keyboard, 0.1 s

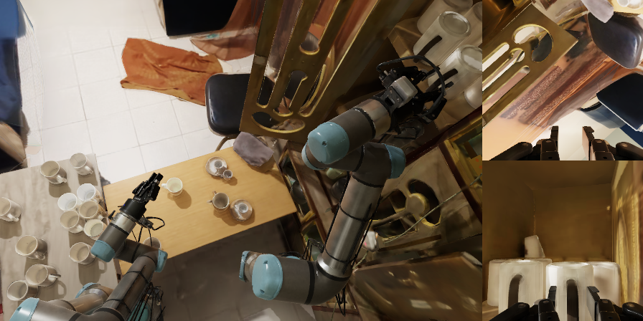R 495 510 433, 85 -10 51, 51 0 -86, 37. L -160 1128 407, 47 0 88, -60 73 32, 30. Camera 1512, 12 91 39, 99 -13 0

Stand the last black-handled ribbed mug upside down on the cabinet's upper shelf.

R> a15 f3 s4 q3 z2
